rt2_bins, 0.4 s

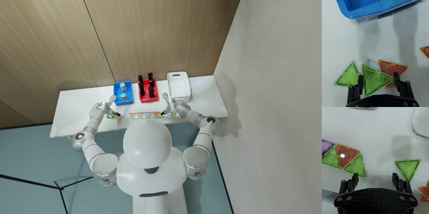R 558 -136 57, 28 12 -95, 27 -96 -4, 70. L 588 324 42, 28 -10 -95, -22 -98 4, 59. Camera -185 -44 1385, 52 -3 -85, -8 -100 -2

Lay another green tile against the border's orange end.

0 127 89 128 124 128 107 0 123 98 128 126 129 105 60
